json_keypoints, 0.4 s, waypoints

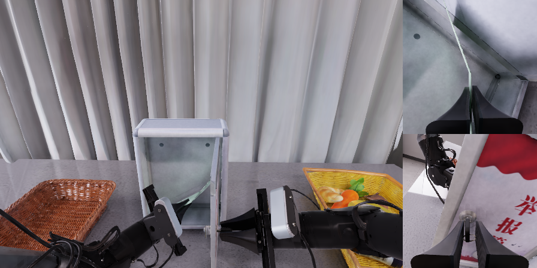R 322 -57 145, 22 95 -24, 94 -14 32, 13. L 449 23 101, 77 -63 -5, -44 -48 -76, 2. Camera 20 -5 461, 92 -2 -38, -2 -100 0
{"right": {"points": [294.8, -170.3, 173.0, 306.4, -54.5, 139.6, 337.3, -59.2, 150.1]}, "left": {"points": [355.9, 99.0, 107.2, 443.8, 17.9, 92.8, 453.4, 28.2, 109.1]}}

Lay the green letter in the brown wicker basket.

{"right": {"points": [294.9, -170.2, 173.1, 312.4, -55.3, 141.6, 331.1, -58.2, 148.0]}, "left": {"points": [332.8, 112.3, 126.3, 425.1, 35.7, 116.2, 434.6, 48.0, 128.8]}}
